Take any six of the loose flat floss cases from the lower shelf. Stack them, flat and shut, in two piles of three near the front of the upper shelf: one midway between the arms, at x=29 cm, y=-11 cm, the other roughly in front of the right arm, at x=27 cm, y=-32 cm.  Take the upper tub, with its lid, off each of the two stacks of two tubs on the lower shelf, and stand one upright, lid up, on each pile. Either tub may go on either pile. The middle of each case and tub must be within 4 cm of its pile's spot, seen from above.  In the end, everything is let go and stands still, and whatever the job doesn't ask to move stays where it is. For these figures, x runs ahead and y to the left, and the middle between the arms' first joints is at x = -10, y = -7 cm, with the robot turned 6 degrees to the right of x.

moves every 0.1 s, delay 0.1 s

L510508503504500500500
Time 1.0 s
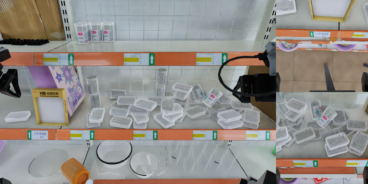C527 R581553359499555583600499501098 L405554354498588547600501502098

L520515505507500500500
L536528507513500500490
L544535507518498499490
L547542508519496498488
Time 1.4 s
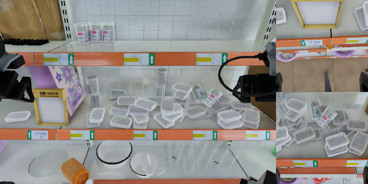C527 R581553359499555583600499501098 L415561357502581558600502493091

L543543511518493497492
L539542521515490498495
L536538527514488498500
L536533532514486499500
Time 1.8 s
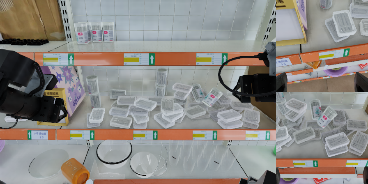C527 R581553359499555583600499501098 L436575362511566574599500485081

L537534534512486501500
L536534533512485502500
L534533531513485502500
L518527531511487503500
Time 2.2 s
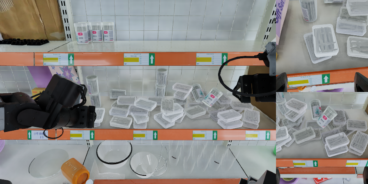C527 R581553359499555583600499501098 L455587375507555583600499492080

L504521533508489503500
L494514534504492503500
L491514533501495504500
L493507522501497504500
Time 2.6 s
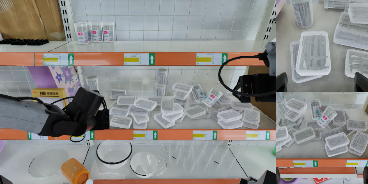C527 R581553359499555583600499501098 L459595385499549587600499501080

L499500512
L501494507
L501493506
L501493506
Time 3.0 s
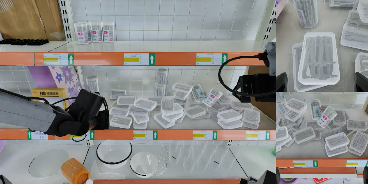C527 R581553359499555583600499501098 L458598388497549587600502503080

L501493506
L501493505
L502493505
L503494504
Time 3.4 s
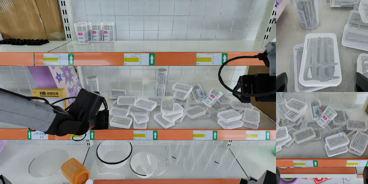C527 R581553359499555583600499501098 L458597389496549587600503503080

L502496502
hold
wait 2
L498501512
L496503523
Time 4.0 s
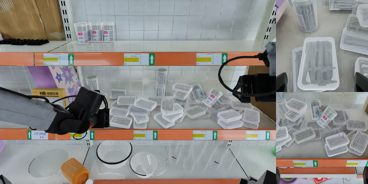C527 R581553359499555583600499501098 L458596390497547588600502503080

L495507529
L498510527
L501510521498502501500
L503510515498502501500
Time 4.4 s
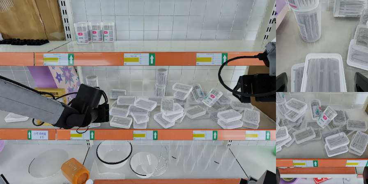C527 R581553359499555583600499501098 L456598400495547588600501505080

L503507508
L502504503
L501502501
hold
